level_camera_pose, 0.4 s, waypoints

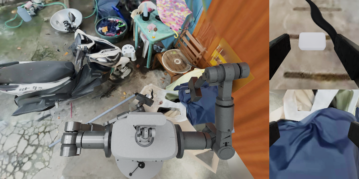R 434 1050 492, -1 100 -1, 1 1 100, 94. L 137 1358 637, 35 73 59, 86 0 -52, 60. Camera 1843, -1 88 47, 100 1 0
R608763373499600499501501600094 L534840409535573559586500448060

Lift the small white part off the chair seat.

L536842411535573559585500448060
